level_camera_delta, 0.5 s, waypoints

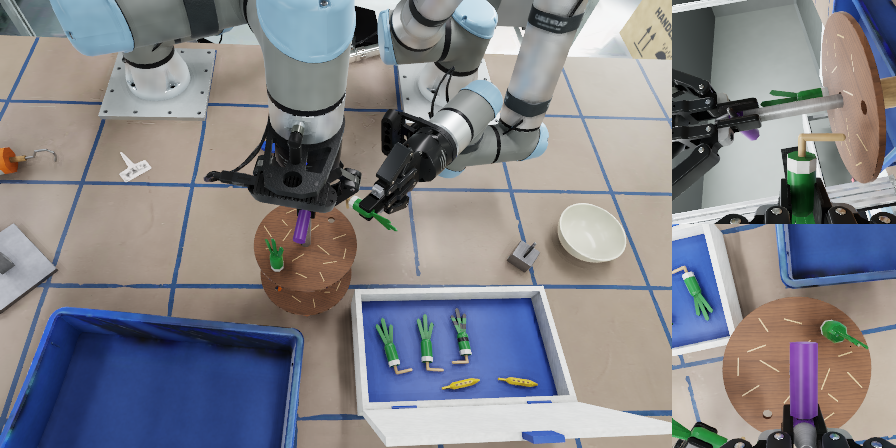R -10 510 320, 0 100 0, -99 0 16, 15. L 81 547 346, -68 2 -73, 14 98 -11, 18. Camera 813, 5 86 50, 100 -6 0

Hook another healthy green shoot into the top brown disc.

R500500500500500500485 L490496504498501502482
